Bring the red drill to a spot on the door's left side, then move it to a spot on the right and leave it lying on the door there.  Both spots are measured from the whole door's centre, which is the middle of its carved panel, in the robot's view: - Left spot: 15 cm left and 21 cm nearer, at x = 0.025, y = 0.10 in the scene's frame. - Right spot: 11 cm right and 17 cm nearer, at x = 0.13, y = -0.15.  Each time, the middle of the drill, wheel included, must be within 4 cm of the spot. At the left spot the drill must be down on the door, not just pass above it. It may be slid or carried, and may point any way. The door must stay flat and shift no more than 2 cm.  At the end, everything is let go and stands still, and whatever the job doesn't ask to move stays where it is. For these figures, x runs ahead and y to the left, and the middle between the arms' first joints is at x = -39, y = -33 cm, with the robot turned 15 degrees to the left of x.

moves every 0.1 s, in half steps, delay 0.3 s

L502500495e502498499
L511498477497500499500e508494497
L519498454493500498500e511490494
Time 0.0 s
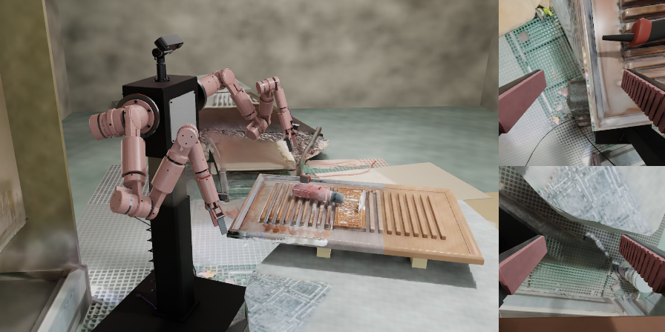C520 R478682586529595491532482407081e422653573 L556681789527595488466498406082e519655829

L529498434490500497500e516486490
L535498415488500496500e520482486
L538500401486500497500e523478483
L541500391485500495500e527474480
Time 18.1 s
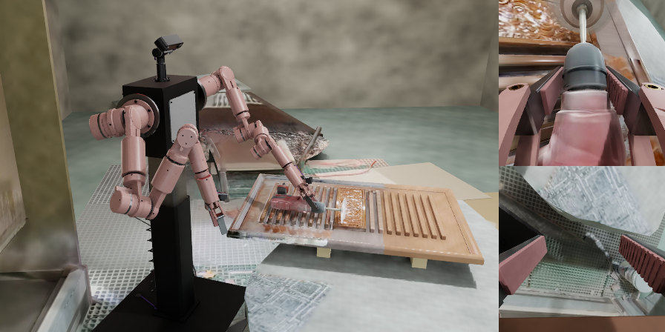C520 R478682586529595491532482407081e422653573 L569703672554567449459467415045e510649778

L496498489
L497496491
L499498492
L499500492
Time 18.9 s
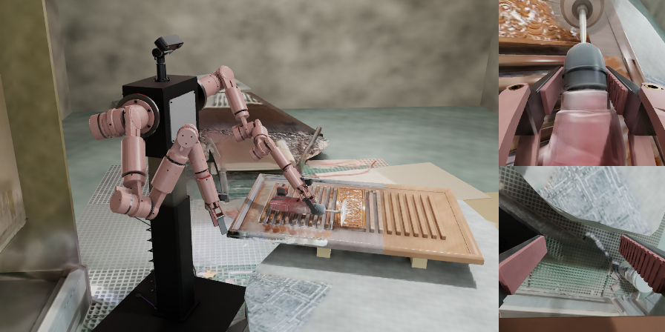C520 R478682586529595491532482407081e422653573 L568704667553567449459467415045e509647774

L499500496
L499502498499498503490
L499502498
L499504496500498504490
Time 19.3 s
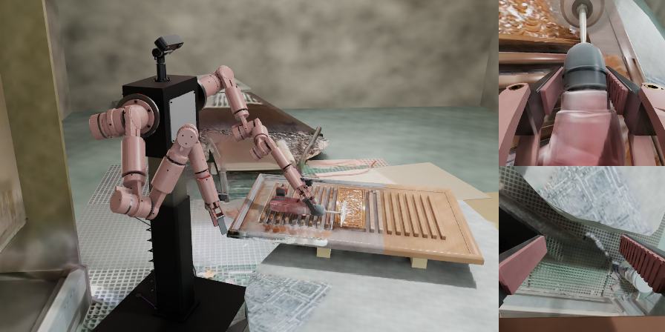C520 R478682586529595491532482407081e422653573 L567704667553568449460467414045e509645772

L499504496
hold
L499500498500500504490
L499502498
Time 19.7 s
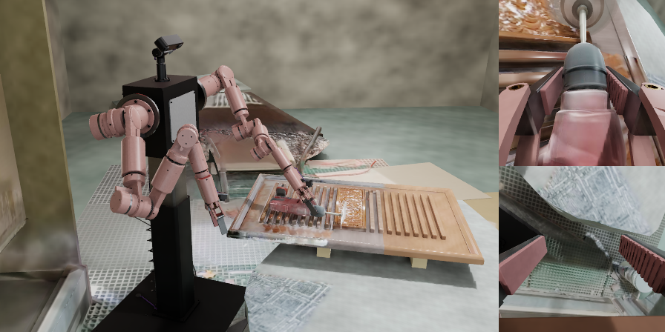C520 R478682586529595491532482407081e422653573 L568705666552569450461467414045e508645772

L499502498501498502490
L500506500501498504490
L500504500
hold
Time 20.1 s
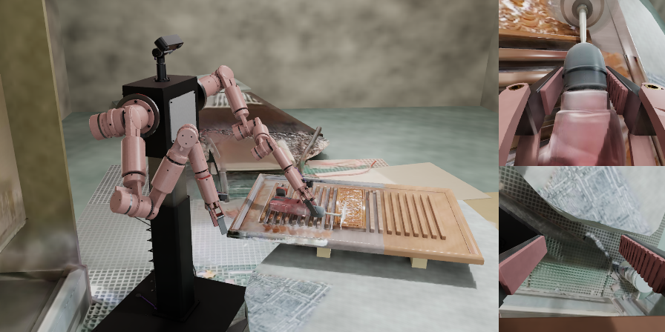C520 R478682586529595491532482407081e422653573 L567705666551570450461467414045e509644771

hold
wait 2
L500500500499500503538
L500500500501500502538
L500502500502500499533
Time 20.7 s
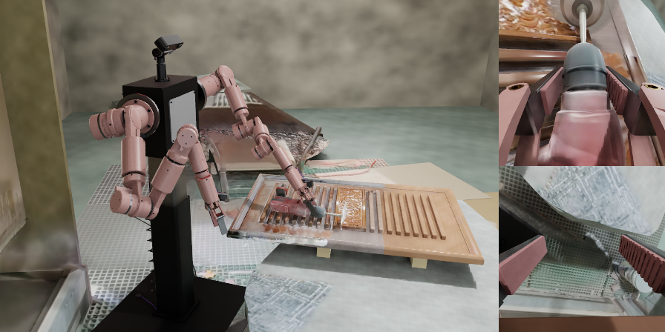C520 R478682586529595491532482407081e422653573 L568705666550571450462467414045e508643770

L499500498500500500514
hold
hold
hold
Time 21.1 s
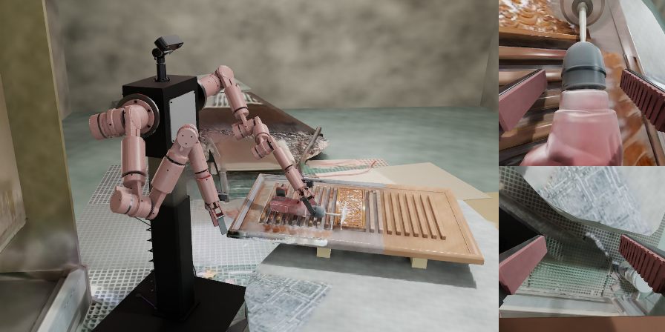C520 R478682586529595491532482407081e422653573 L567705665550571450463466414080e509643770

hold
L495484504
L492470507
L487454511
L481436513
L481428518
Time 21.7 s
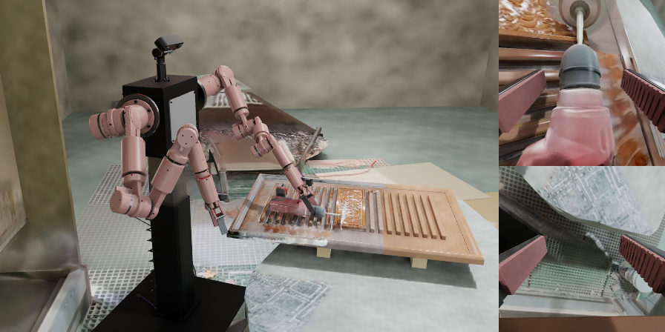C520 R478682586529595491532482407081e422653573 L566702665549571450463465414081e509643770

L479422518
L480430514
L483442511
L488458509
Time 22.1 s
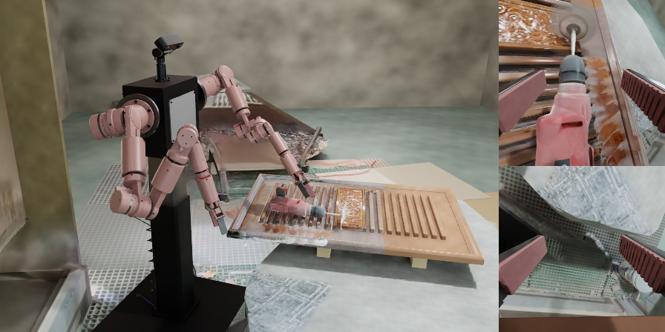C520 R478682586529595491532482407081e422653573 L562688669549571450463465414081e511643773

L493472505
L496486501
hold
hold
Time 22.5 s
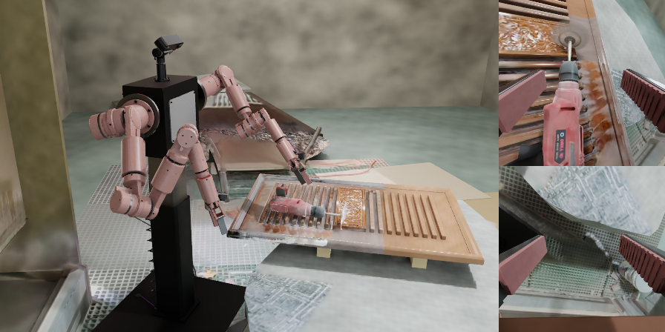C520 R478682586529595491532482407081e422653573 L558677671549571450463465414081e513642773

hold
hold
hold
hold
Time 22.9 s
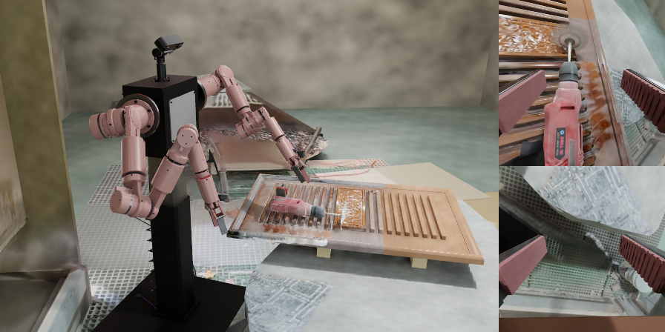C520 R478682586529595491532482407081e422653573 L558676671549571450463465414081e513641773

hold
hold
hold
hold
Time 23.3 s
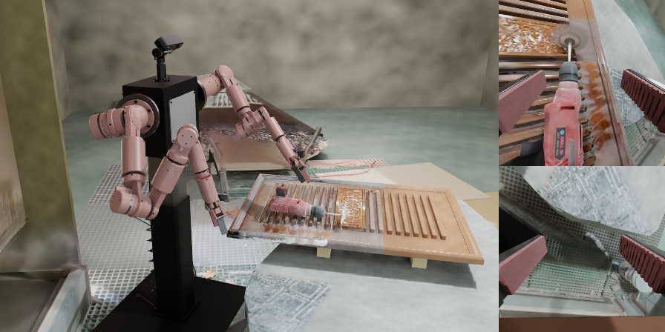C520 R478682586529595491532482407081e422653573 L558676671549571450463465414081e513641773

hold
hold
hold
hold
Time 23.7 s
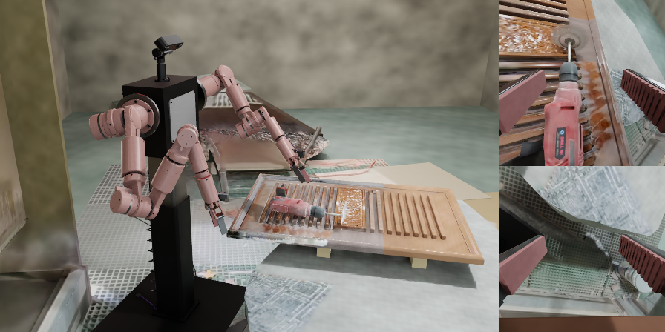C520 R478682586529595491532482407081e422653573 L558676671549571450463465414081e513641773

done
